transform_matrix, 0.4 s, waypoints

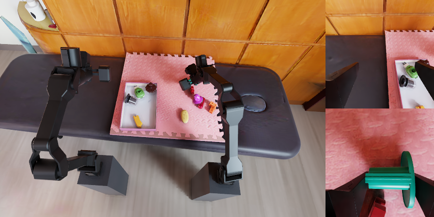R 537 -149 36, 43 26 -86, 54 -84 2, 54. L 352 308 314, 78 0 -62, 1 -100 1, 85. Camera -162 -7 926, 49 1 -87, 6 -100 2
right matrix: 0.721 0.545 0.429 0.537 0.477 -0.839 0.263 -0.149 0.502 0.015 -0.864 0.036; gripper: 0.054
left matrix: 0.623 0.008 0.782 0.352 0.010 -1.000 0.003 0.308 0.782 0.006 -0.623 0.314; gripper: 0.085

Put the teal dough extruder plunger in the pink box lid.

right matrix: 0.701 0.570 0.428 0.524 0.497 -0.821 0.280 -0.127 0.511 0.016 -0.859 0.104; gripper: 0.041
left matrix: 0.623 0.009 0.782 0.352 0.010 -1.000 0.003 0.308 0.782 0.006 -0.623 0.315
